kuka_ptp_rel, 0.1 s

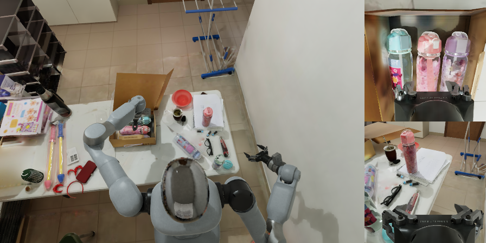R joints -109 63 84 114 14 -27 -66, 297 -448 194, 72 33 -61, 42 -91 -1, 102. L joints -21 -54 85 -68 -4 36 73, 566 322 112, 1 28 -96, -100 1 0, 71. Camera -85 7 1404, 45 -3 -89, -8 -100 -1

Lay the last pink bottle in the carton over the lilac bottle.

L: PTP_REL {A1 -0.23, A2 1.95, A3 -2.39, A4 -2.53, A5 -2.05, A6 0.82, A7 -1.29}
L: GRIP(71.0)
